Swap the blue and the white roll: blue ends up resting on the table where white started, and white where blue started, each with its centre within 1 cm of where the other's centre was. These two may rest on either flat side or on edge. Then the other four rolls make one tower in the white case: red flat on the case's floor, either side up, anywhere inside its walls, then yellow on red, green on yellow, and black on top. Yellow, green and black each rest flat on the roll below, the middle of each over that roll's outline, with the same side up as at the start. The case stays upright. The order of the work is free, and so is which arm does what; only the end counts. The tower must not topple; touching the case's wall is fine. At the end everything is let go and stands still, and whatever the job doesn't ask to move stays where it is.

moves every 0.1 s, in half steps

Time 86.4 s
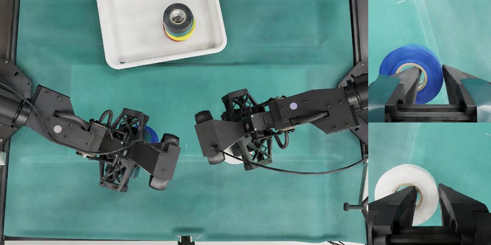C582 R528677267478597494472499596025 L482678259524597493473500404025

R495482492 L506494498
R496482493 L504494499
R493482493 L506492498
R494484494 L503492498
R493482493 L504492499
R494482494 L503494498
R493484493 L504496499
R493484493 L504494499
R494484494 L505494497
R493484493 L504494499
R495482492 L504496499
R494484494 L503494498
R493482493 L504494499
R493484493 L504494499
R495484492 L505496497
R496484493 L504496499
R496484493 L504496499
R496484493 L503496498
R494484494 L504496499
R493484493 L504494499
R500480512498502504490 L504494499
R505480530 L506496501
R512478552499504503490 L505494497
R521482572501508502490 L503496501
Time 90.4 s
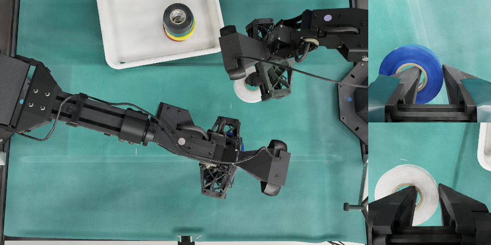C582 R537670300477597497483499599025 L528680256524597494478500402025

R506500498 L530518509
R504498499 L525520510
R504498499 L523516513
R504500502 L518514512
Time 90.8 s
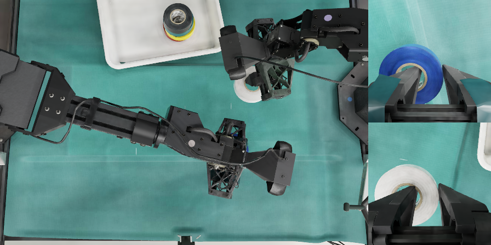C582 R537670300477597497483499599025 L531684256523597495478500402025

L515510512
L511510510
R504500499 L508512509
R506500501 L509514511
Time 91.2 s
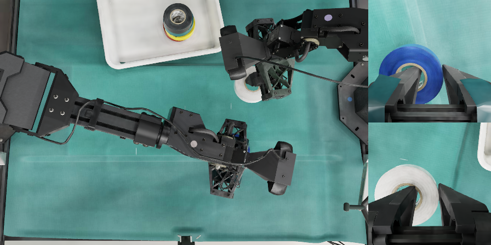C582 R537670300477597497483499599025 L532686256525597494478500402025

R504500499 L505512511
L503510515
L500506512
L500506512
L500504514
L500506514
L500504514
L500506512
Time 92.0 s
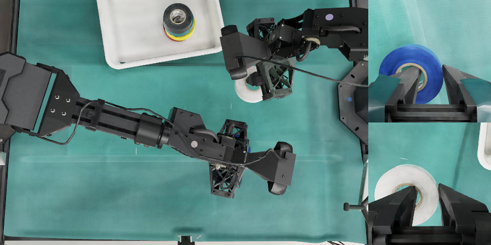C582 R538670300477597496483499599025 L533687256525597494479500402025

L502504513
L500504512
L499506513
L502504513
L500504512
L500504512
L500502512
L500502512
L500504512
L500504512
L499516517
L500524522
L498528523
L500528522
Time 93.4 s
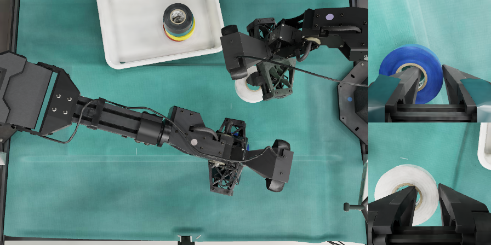C582 R538670300477597496483500599025 L533690257525597494479500402025

L498524516
L498524511
L500522512
L500524512
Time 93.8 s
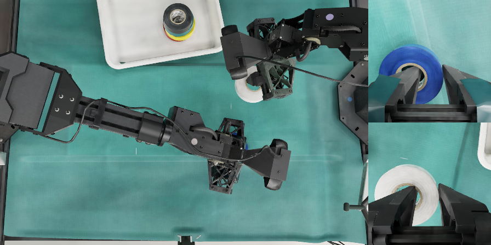C582 R538670300477597496483500599025 L532693257525597494479500402025

L500522512
L499518510
L499512513
L497510509
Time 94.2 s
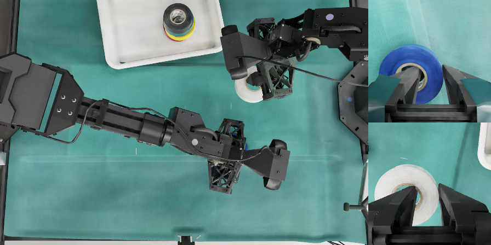C582 R538670300477597496483500599025 L533694257525597494479500402025

L498510511
L497512514
L499508513
L497510514
L496510512
L496510512
L499510513
L496510512
L497510509
L496514512
L497510514
L498508511
L496512512
L498510511
L498508511
L499510513
L497510509
L498510511
L496512512
L498510511
L498510511
L498508511
L496512512
L497510509
L497510514
L499510513
L498512511
L496512512
L499510513
L496512512
L498510516
L499506513
L498510511
L497512514
L499510513
L496510512
L497508514
L498510511
L498510511501498502515
L496510512501498502515
L498510511501498502512
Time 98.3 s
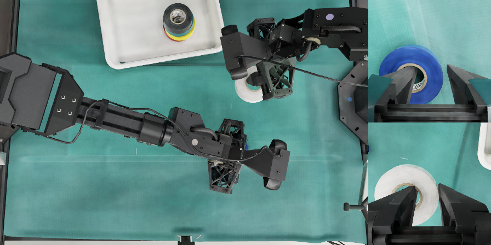C582 R538670300477597496483500599024 L533694257526596494479500402038

L497510514
L494512513
L495510515
L497510514
L496510512
L497508514
L495510515
L497510514
L502492513
L508472512
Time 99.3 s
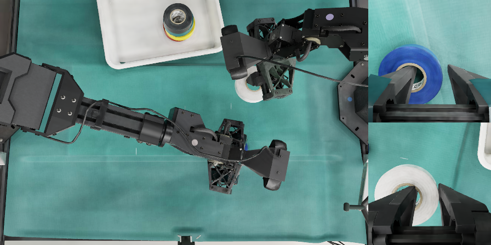C582 R538670300477597496483500599024 L533694257525597494479500402039

L508448512
L509424511
L502414511
L500398512498496494500
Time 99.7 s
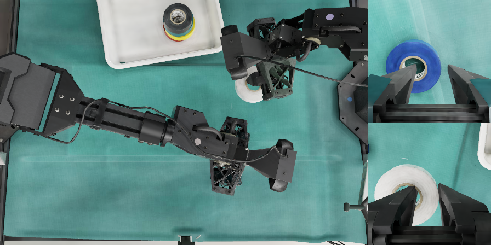C582 R538670300477597496483500599024 L532686258522598495479500402039

L486392504497498492500
L472394501497498492500
L452408496498498494500
L437426491
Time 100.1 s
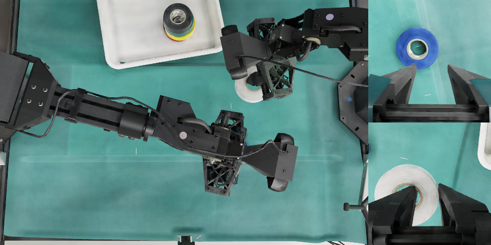C582 R538670300477597496483500599024 L527673258524597495480500402039

L426442486
L423450481
L420460483
L419466486
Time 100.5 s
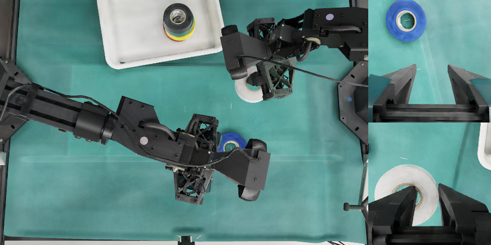C582 R538670300477597496483500599024 L514666255524597495479500402039

R482502490 L417476487
R464504481 L417476487
R440502470 L417476487
R425502458 L417480487
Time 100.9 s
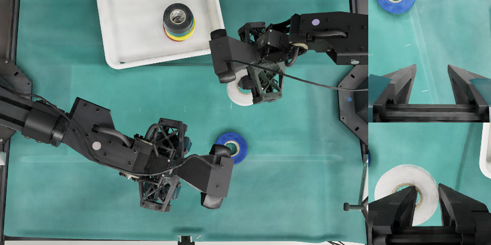C582 R532671298477597497484500599024 L499663252525597495480500402039

R418500456 L416484486
R418500456 L417484487
R420500454 L416486486
R418500456 L416486488
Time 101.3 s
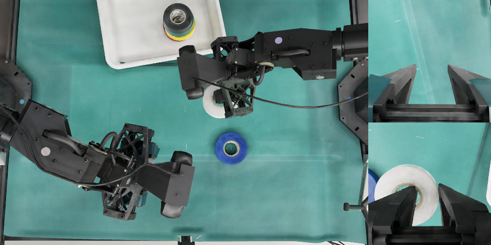C582 R519672292477597497484500599024 L485659250525597495480500402039

R420498454 L416488488
R420498452 L419490489
R420496454 L417492490
R420496454 L417494490
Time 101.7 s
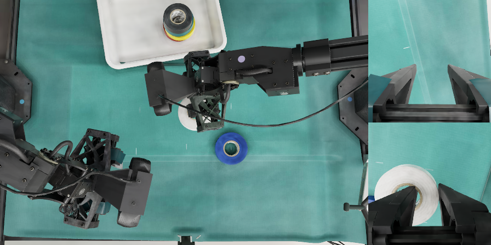C582 R506674285478597497484500599024 L471656247526596494480500402039

R419494453 L417494490
R419494453 L417496490
R420494452 L419498489
R420494452 L420498491
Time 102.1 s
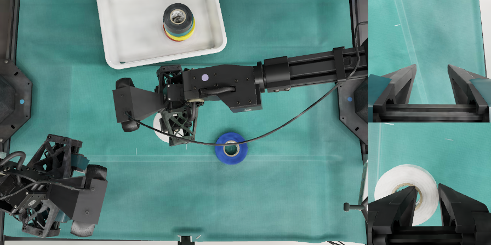C582 R493676278478598497484500599024 L457653244526596494480499402039

R423496452 L433502493
R432498458 L450504497
R448494465 L467506500
R462500472 L483512504
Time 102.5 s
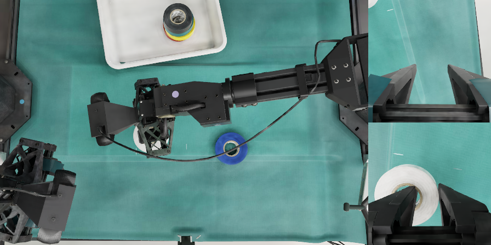C582 R483679273479598497484500599024 L449652243526596494479499402039

R471502478500500507490 L494514506505498504500
R475504480500500507490 L498514504
R478502481500498507490 L498514504
R483494482 L498512504
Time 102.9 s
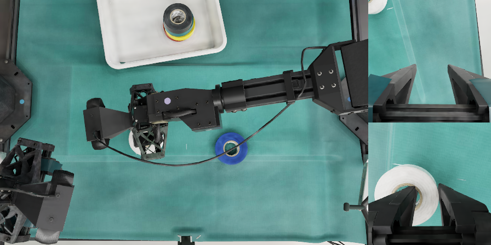C582 R480684272479598497484499599024 L448652243526596494479499402039

R484490487499500506490 L501512504
R488492486 L499514503
R492494488 L499512503
R491494487500498507490 L499514503
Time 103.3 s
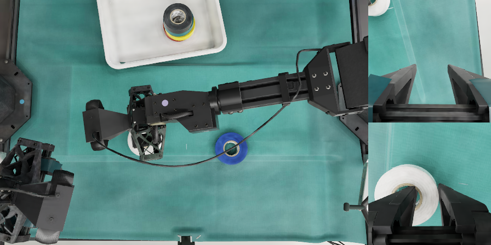C582 R479686272478598497484499599024 L448652243526596494479499402039

R494492487 L499512503
R498490487 L499514503
R501490487 L499514503
R501490487 L501514504
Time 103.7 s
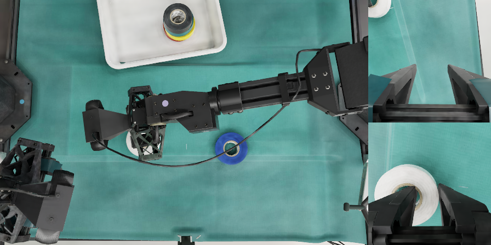C582 R478687272477597497484499599024 L448652243526596494479499402039

R500486486 L499512503
R501488487 L501512502
R500486486 L499514503
R500486486 L499514503
R500488488 L501514504
R500488488 L499514506
R500484486 L499514503
R501484487 L499512503
R501486487 L499514503
R498484487 L499512503
R500488488 L499514503
R500486488 L499512503
R500484486 L501514504
R500482488 L499514503
R500484488 L499512503
R501484487 L499512503
R501486490 L499514503
R501486487 L499512503
R500482486 L499512503
R500482488 L501514504
R501486487 L499514506
R500484488 L499512503
R498494482 L501514504
R500502478 L499512503
R500506481 L499512503
R502508484 L499510503
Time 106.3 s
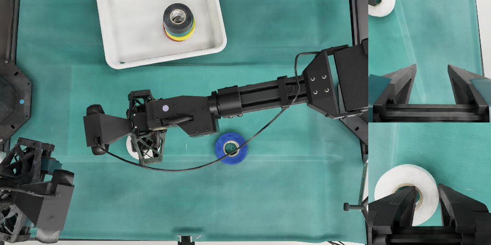C582 R478688270476597497484499599024 L448652243526596494479500402039

R503510491 L501512502
R502512492 L501512502
R501506494 L499512503
R502506492 L501510502
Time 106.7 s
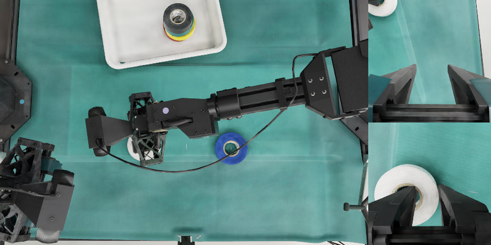C582 R478691269476597497484499599024 L448652243526596494479500402039

R503506493 L501512502
R501502494 L501510502
R501498494 L499510503
R501494494 L501510502
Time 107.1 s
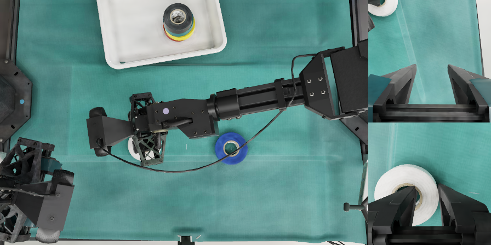C582 R478692269476597497484499599024 L448652243526596494479500402039

R501494494 L501510502
R500494493 L499512503
R499494496 L499512503
R502496492 L501510502
R501492494 L501510502
R501494494 L501510502
R501498494 L501510502
R500496493 L501510502
R501494494 L501510502
R501494494 L501510502
R501494497 L501510502
R501494494 L499512503
R501494494 L501510502
R501494494500500500516 L502510503
R501494494500500500516 L500508500
R502494496500500500512 L501508502
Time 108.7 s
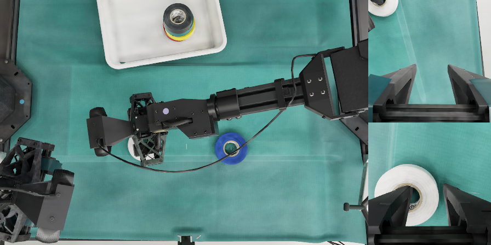C582 R478692269476597497484499599038 L448652243526596494480500402039

R501496494 L498512501
R501494494 L500510500
R500492493 L501508502
R501494494 L501510502
R500494493 L500510500
R498492494 L500510500
R496476493 L502508499
R492460491 L501508502
R487430492 L501508502
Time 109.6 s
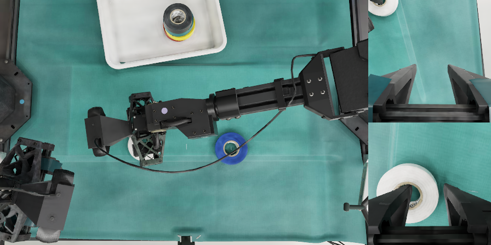C582 R478689269478597497484499599039 L448652243526596494480500402039

R490418492 L500508500
R510414501 L501510502
R527408504 L501510502
R547416513500500507500 L501508502
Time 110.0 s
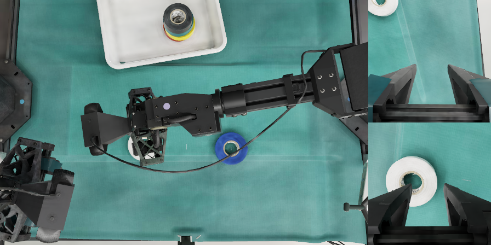C582 R481680270479598497484499599039 L448652243526596494480500402039

R564434520 L501508502
R572454522 L500510500
R572462527 L500510500
R574468533 L500510500
